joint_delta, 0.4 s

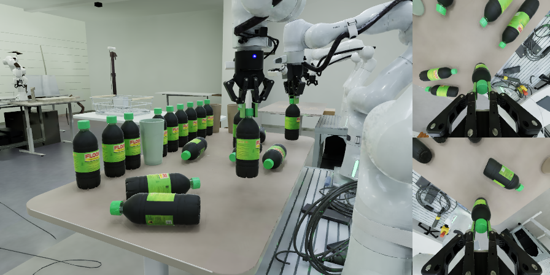R joints 15 -45 -5 -151 -7 101 -28, 292 -380 202, -5 -6 -100, 67 -74 1, 31. L joints -1 -36 -23 -141 -15 105 38, 322 225 216, -3 -2 -100, -80 -60 3, 28. Camera 98 962 315, 42 -88 -22, -90 -43 1

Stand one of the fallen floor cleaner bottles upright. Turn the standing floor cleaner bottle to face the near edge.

R496477491465501534499469 L444435562423486528646472
